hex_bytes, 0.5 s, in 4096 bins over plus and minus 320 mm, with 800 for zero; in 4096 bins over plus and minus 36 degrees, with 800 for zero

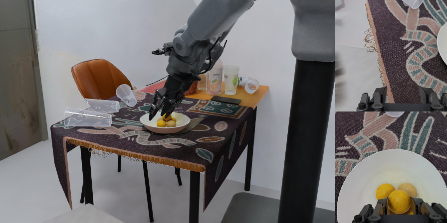R -3 438 1286, -48 88 2, 3 0 100, 37. L -34 360 1046, -39 86 34, 66 -1 76, 55. Camera 493, 0 31 95, 100 0 0

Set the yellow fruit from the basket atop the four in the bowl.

7FC7F98297F57FF7F36FA800800800800800800624
